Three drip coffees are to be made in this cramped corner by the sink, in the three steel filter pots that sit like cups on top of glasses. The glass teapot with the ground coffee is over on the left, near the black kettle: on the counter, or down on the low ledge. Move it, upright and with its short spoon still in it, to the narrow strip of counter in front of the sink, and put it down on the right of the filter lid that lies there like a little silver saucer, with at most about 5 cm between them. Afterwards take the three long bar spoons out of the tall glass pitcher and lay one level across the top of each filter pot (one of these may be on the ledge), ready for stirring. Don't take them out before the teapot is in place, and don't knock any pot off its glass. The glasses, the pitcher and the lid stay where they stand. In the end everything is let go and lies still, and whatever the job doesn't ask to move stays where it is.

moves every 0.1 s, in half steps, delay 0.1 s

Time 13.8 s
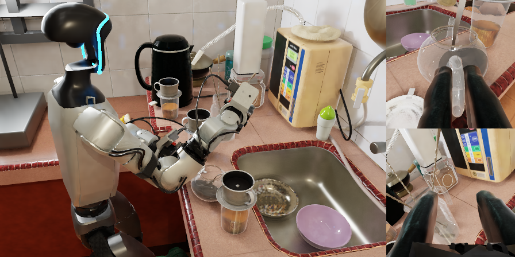C532 R542610463542511590582538457036e492624401 L505646432583522449448499415009e425637474

L503496499
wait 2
L502500501
L500502500
L502502501500500500527
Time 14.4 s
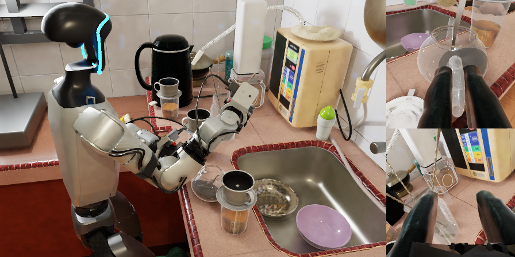C532 R542610463542511590582538457036e492624401 L505646432583522449448499415009e425637474

L500502500500500500527
L498506499501500503520
L496510502
L496512502
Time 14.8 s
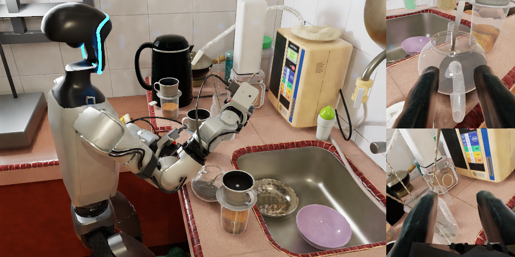C532 R542610463542511590582538457036e492624401 L506645432584520449448500415033e425637473

L496510502
L499508502
L485504509
L473498517
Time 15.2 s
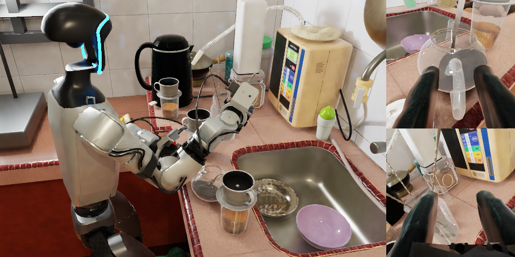C532 R542610463542511590582538457036e492624401 L505646432583521449448499415033e424637474

L458488526
L451480531
L447468540497496493500
L452456548497490486500
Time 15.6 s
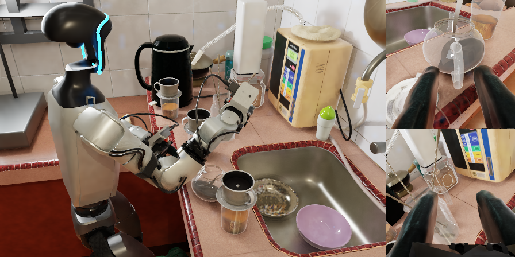C532 R542610463542511590582538457036e492624401 L498646437584523450449501414033e417635477

L457450551496486483500
L464448558497484482500
L468444563500482481500
L474446566500480481500
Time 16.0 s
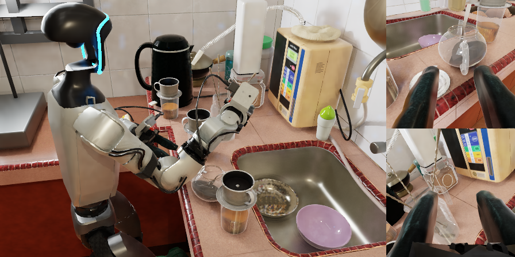C532 R542610463542511590582538457036e492624402 L490640446588517457455504411033e405631480

R499498513505502503500 L481444568500480481500
R499498528509502505500 L491444572501480479500
R500496535513502506500 L494444574502480482500
R502496534511504505500 L502446574502480482500
